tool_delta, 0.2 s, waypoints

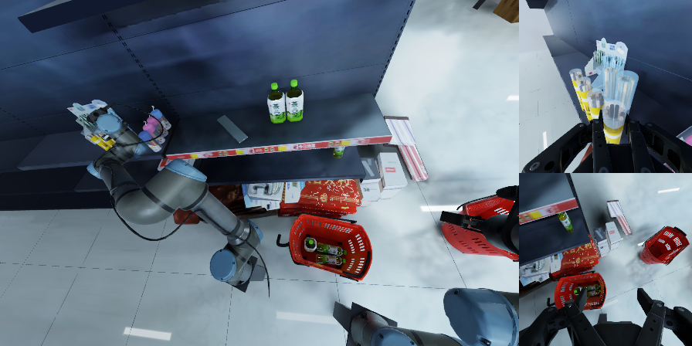R 459 574 134, 18 89 41, 92 0 -40, 87. L -876 517 672, -69 51 51, 61 1 80, 34. Camera 1596, -16 84 52, 98 19 0

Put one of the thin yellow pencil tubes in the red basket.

R500500500500500500501 L499498489500499501480
